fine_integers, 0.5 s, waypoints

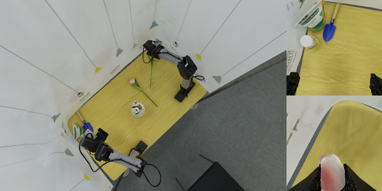R 381 -381 97, 27 -31 -91, -93 -33 -17, 30. L 272 359 318, 45 1 -89, 1 -100 -1, 94. Camera 65 137 1533, 11 -14 -98, -78 -62 0
38095,-38140,9687,24104,-17678,6294,2980,27151,35899,31848,-30464,-205,-7320,9400

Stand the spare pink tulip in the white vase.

37492,-38079,11021,23825,-17789,6414,2285,27140,35890,31852,-30468,-205,-7320,9400
